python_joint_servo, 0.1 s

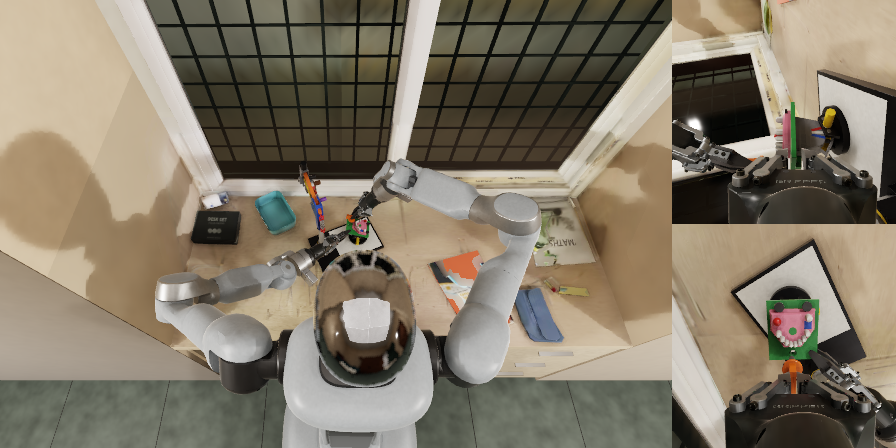R joints 22 62 -79 76 -125 30 43, 557 -9 150, 4 48 -88, -99 12 2, 8. L joints 24 -42 65 -88 41 10 -25, 523 8 92, 63 -76 -18, 2 25 -97, 17. Camera -151 26 1309, 50 2 -86, 0 -100 -2
right.servo_j([0.376, 1.076, -1.371, 1.322, -2.180, 0.521, 0.746])
right.gripper.move(0.008)
left.servo_j([0.419, -0.731, 1.130, -1.542, 0.712, 0.178, -0.440])
left.gripper.move(0.017)

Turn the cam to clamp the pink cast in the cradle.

right.gripper.move(0.000)
left.servo_j([0.418, -0.735, 1.128, -1.538, 0.711, 0.181, -0.440])
